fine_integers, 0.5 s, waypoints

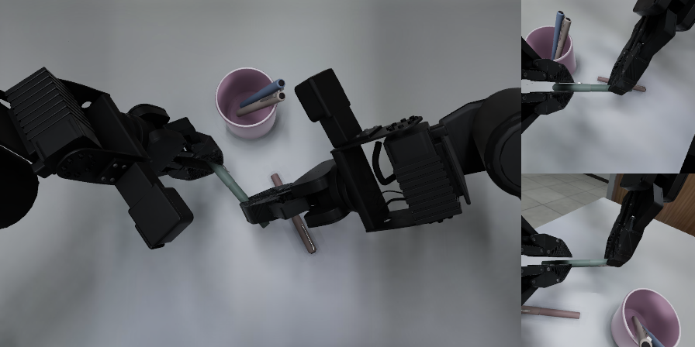R 339 44 108, -11 69 -71, 49 -59 -64, 12. L 400 109 112, 1 -41 -91, -61 72 -33, 16. Camera 301 14 702, 14 4 -99, 0 -100 -4
33887,4381,10816,-22756,-6528,-1210,1238,40010,10917,11213,9647,-27931,6072,1579

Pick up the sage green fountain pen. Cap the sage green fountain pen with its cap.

34826,4958,11168,-22738,-6461,-1437,0,39059,9777,11500,9371,-27880,6243,0
